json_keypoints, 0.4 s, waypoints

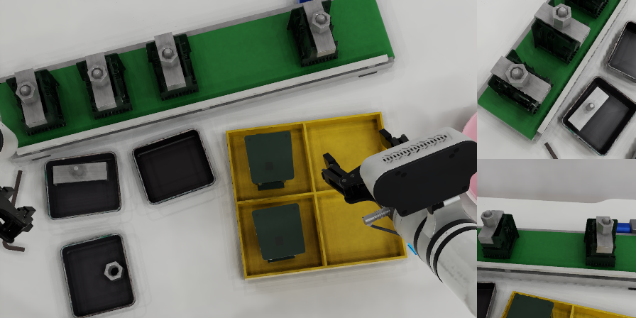R 343 -143 121, 65 12 -75, 19 -98 0, 61. L 372 238 118, 14 -20 -97, -82 -57 0, 25. Camera 166 35 950, 23 -5 -97, -22 -97 0
{"right": {"points": [264.4, -157.5, 210.6, 335.2, -103.1, 120.8, 350.4, -182.7, 121.0]}, "left": {"points": [355.2, 261.9, 234.2, 353.6, 225.4, 117.8, 390.4, 250.8, 117.9]}}

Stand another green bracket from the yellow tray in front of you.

{"right": {"points": [147.8, -140.9, 153.3, 231.3, -73.7, 85.5, 254.5, -152.4, 85.8]}, "left": {"points": [355.3, 262.2, 234.1, 353.9, 225.7, 117.7, 390.5, 251.0, 117.8]}}
